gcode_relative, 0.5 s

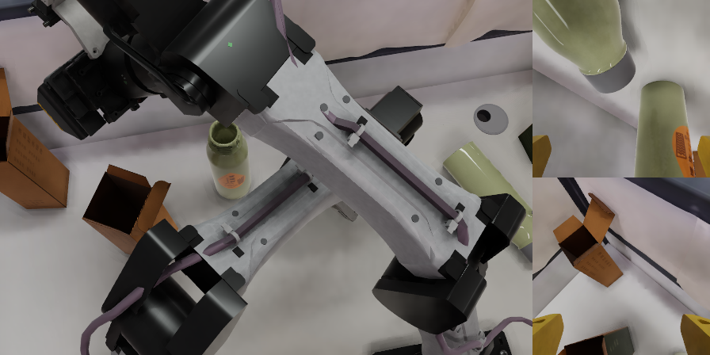R 353 144 336, 41 59 -70, 68 -70 -20, 76. L 306 -68 108, 40 26 -88, -73 67 -13, 93. Camera 46 18 802, 34 -6 -94, -18 -98 0

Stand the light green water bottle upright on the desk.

T1 G91 G1 X-0.6 Y0.2 Z0.0 A-0.2 B0.0 C0.0 S76.5
T2 G91 G1 X5.8 Y-42.1 Z-7.5 A-20.8 B19.0 C6.3 S93.6
